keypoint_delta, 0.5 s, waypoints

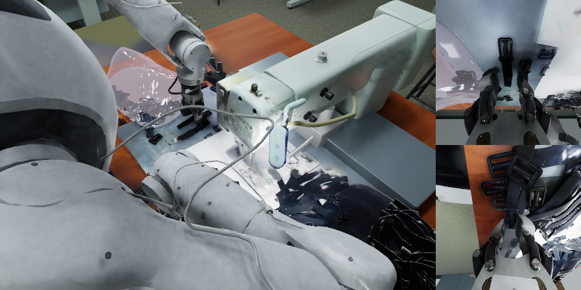R -74 705 348, 0 99 12, 64 -9 76, 22. L -78 697 736, 0 100 0, 60 0 -80, 37. Camera 720, 0 75 66, 100 0 0

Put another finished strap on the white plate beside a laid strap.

R492495486512498514479502483 L500500500500500500501500500
